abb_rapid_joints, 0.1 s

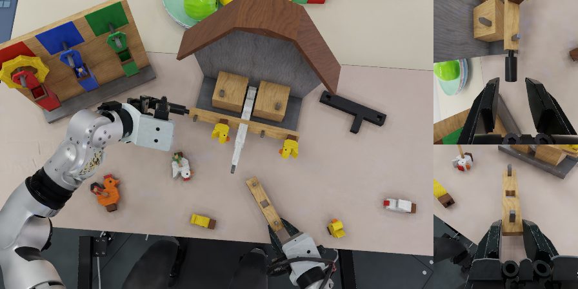R joints 40 -49 -4 -39 29 2 13, 183 -159 41, 76 47 -45, 54 -84 4, 22. L joints -60 50 -38 0 7 19 -61, 370 67 98, 45 -50 -74, -81 13 -57, 31. Camera 141 -49 820, 24 2 -97, 7 -100 0
T_ROB_R: MoveAbsJ [40.2,-49.2,-3.7,-38.7,29.0,2.5,13.5], vmax, fine, tool0;
T_ROB_R: g_MoveTo 21.7;
T_ROB_L: MoveAbsJ [-59.8,50.3,-37.9,0.1,6.9,18.9,-60.7], vmax, fine, tool0;
T_ROB_L: g_MoveTo 31.0;

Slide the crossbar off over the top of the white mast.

T_ROB_R: MoveAbsJ [38.3,-47.4,-0.1,-36.5,28.0,3.0,12.6], vmax, fine, tool0;
T_ROB_R: g_MoveTo 0.0;
T_ROB_L: g_MoveTo 32.1;
